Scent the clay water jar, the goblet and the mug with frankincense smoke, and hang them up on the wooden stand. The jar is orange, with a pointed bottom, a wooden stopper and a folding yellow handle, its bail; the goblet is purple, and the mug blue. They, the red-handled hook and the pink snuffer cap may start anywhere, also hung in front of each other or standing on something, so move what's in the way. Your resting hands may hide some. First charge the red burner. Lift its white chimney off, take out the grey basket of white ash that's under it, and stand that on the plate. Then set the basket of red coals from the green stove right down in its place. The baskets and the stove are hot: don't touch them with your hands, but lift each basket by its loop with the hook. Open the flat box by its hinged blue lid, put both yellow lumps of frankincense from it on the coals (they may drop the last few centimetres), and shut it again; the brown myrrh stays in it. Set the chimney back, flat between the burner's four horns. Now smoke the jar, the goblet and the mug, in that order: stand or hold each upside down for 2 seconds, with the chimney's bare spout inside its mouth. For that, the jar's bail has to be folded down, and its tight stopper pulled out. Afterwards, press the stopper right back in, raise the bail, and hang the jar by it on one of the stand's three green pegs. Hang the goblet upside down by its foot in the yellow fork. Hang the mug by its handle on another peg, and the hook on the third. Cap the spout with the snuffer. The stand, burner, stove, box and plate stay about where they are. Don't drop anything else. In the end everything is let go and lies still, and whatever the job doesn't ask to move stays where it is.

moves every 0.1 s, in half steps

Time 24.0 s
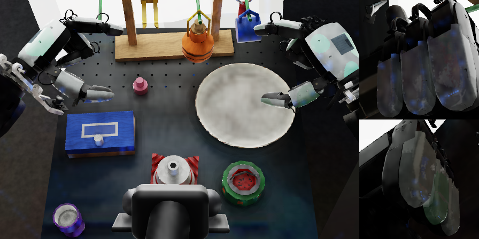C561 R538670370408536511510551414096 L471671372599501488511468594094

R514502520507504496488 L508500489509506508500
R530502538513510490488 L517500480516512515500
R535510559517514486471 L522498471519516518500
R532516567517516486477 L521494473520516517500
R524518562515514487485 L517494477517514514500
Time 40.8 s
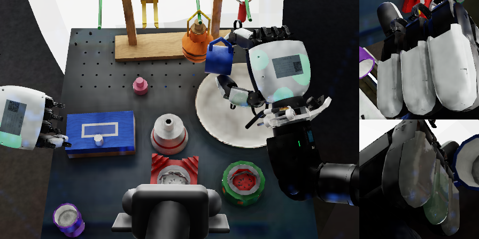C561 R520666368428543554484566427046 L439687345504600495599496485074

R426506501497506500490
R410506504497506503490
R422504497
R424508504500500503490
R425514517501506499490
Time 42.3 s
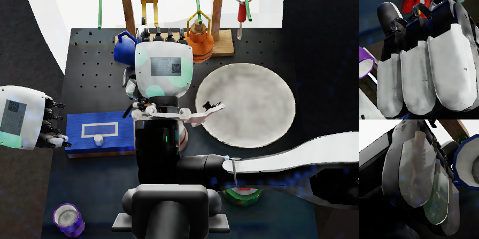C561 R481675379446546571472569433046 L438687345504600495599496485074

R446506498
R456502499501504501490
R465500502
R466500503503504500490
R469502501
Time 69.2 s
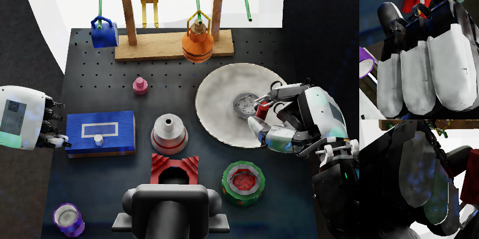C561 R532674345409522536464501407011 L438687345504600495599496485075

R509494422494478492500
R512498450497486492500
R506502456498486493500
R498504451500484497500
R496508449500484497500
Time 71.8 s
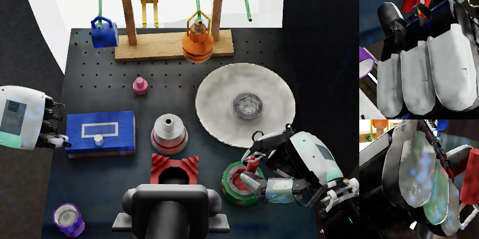C561 R528685328404524510489501401011 L438687345504600495599496485075

R499486527
R497472511
R500460503
R501452501
R503444503
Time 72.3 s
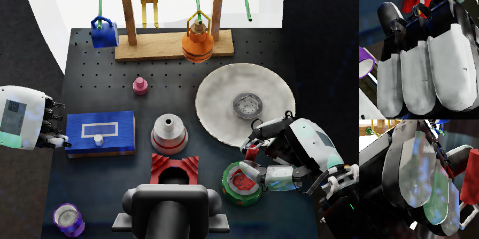C561 R527679330403524510490500401011 L438687345504600495599496485075

R504438504
R506456506
R509476506
R506494503
hold
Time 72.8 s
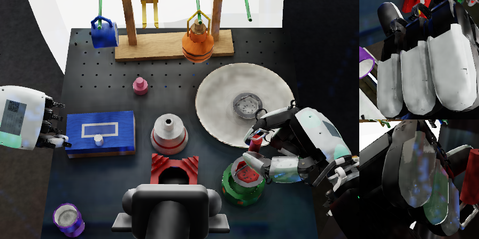C561 R528672331404524510489501401011 L438687345504600495599496485075

hold
hold
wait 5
R475482498499502504500
R448464494499504507500
R425458488500502508500
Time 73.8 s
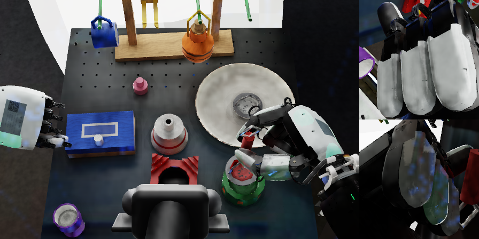C561 R523669331404524514486501401011 L438687345504600495599496485075

R419460489500502508500
R414466489500500508500
R435474487499496510500
R431482491499494507500
R429494498500494500500
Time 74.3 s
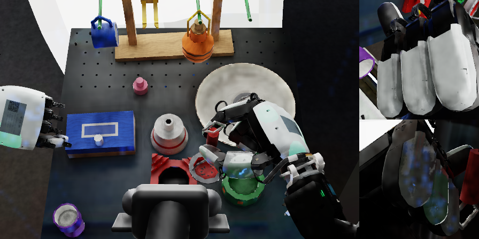C561 R510664330404524515485502401011 L438687345504600495599496485075

R422492497499492504500
R433492494499492504500
R448504494499492501500
R462514496
R469520498
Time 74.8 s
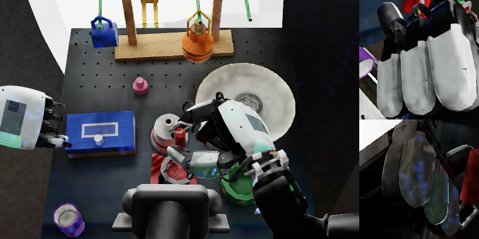C561 R498664330403522512488501401011 L438687345504600495599496485075

R476518499
R483518497
R490518496
R494518497
R496518499
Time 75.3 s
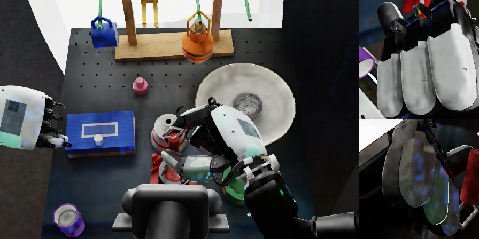C561 R496668330403523511489501401011 L438687345504600495599496485075

R496518499
R494514497
R494508497
R494502497
hold
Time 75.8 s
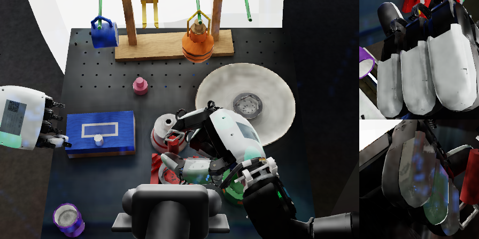C561 R496670330403523511489501401011 L438687345504600495599496485075

hold
hold
hold
hold
hold
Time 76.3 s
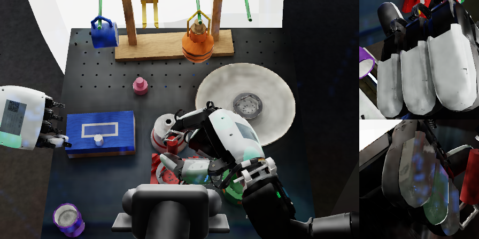C561 R496670329403522511489501401011 L438687345504600495599496485075

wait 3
R501518501499498499500
R501532501
R503536500
R500530497
R499528499
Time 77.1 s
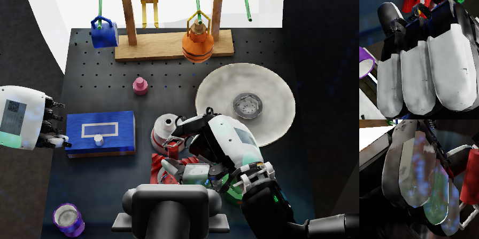C561 R496676330403523510490501400011 L438687345504600495599496485075

R497530500
R499536499
R499538499
R499526499
R499512499
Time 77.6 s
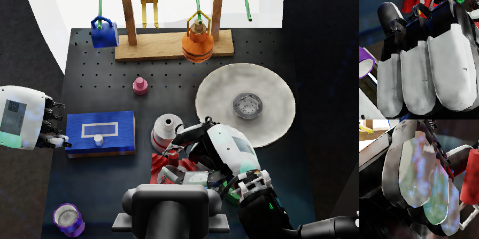C561 R496683329403524509490501400011 L438687345504600495599496485075

R503502486
R507500473
R511502466
R509500462
R509484473
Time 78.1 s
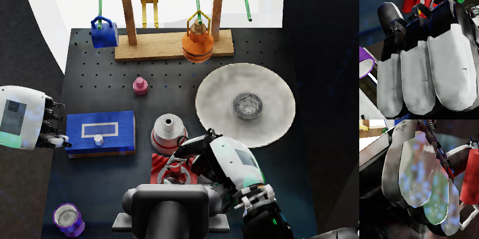C561 R497683324403523509491501400011 L438687345504600495599496485075

R510470484
R508460491
R507456496
R507470498
R504486501
